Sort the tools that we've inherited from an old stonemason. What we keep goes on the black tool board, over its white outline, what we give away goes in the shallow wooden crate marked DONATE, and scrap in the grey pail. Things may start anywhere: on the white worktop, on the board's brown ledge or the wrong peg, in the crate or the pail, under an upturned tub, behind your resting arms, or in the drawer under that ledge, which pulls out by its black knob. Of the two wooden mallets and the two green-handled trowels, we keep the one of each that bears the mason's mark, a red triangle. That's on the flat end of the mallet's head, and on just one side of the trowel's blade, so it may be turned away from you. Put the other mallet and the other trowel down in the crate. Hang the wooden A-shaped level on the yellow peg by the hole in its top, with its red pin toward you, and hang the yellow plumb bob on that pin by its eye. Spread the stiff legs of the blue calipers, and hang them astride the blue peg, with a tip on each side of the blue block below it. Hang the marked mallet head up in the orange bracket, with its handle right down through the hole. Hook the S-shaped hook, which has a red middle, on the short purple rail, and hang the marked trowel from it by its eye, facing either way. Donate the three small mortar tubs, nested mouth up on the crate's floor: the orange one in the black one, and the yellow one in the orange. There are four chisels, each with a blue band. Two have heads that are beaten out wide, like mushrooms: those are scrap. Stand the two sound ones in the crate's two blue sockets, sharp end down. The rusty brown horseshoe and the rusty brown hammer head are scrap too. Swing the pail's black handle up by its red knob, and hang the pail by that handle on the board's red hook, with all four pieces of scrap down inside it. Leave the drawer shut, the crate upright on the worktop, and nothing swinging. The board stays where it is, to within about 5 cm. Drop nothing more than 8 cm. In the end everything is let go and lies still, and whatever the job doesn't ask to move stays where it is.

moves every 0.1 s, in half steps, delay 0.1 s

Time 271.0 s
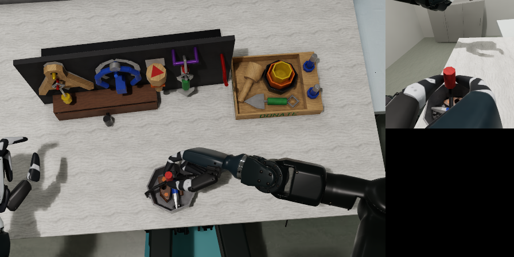C573 R484773305411526463466515593013e592747287 L416747316566535566459443571028e377742211

R500492504
R500494504
R500494502
R500494502
R498496500
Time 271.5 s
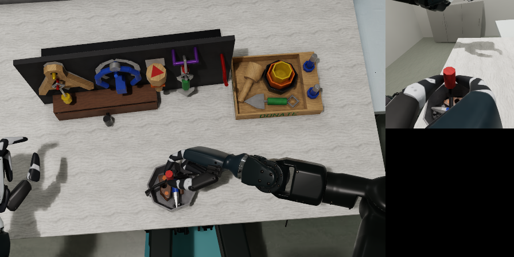C573 R484772306411527464466513593013e592746288 L416747316566535566459443571028e377742211

hold
hold
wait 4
R502490502
R502480504
R505472508
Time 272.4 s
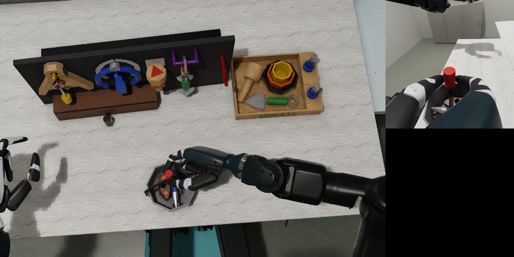C573 R484771306411526463466514593013e592745288 L416747316566535566459443571028e377742211

R507466514e505452510
R507478510e503460508
R505488510
R503494508
hold
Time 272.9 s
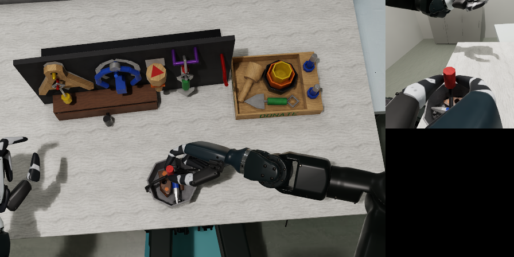C573 R485766307411526463466513593013e593739289 L416747316566535566459443571028e377742211

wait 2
R517494519
R534486534504500500491
R560474562506506500491
R579464577506512500491
R590458592508518501491
